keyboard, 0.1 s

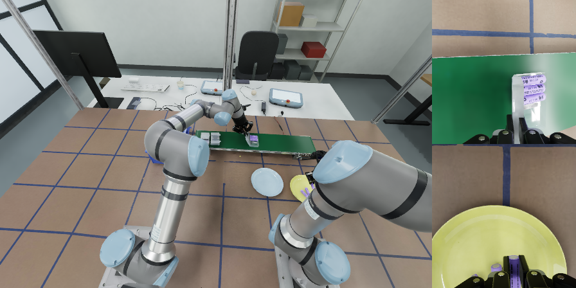R 554 881 492, 0 100 3, 100 0 -3, 13. L 204 803 782, 42 91 -4, 90 -42 -7, 9. Camera 936, 1 75 66, 100 -2 0

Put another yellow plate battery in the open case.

R> a1 r1 w3 e1 x13 L> x9
